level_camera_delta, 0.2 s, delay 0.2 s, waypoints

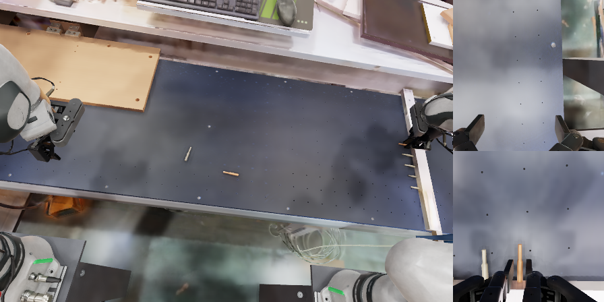R 820 823 487, 0 100 0, 17 0 99, 19. L -389 708 351, 1 100 0, -18 0 -98, 89. Camera 838, 10 89 45, 99 -11 0

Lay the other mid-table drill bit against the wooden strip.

R500485500500500500541 L500501500500500500500
